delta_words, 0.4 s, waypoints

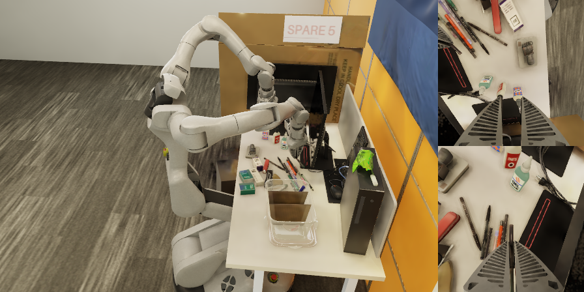R 398 1175 1628, 12 95 30, 92 -22 32, 7. L 261 1050 1787, 12 94 32, -94 1 34, 37. Base. Camera 1245, 0 56 83, 100 0 0

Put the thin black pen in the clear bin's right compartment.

R left 39 up 101 near 116 tipaway 3 ccw 16 tipleft 4 close 7 L right 0 tipaway 0 open 1 B500500500
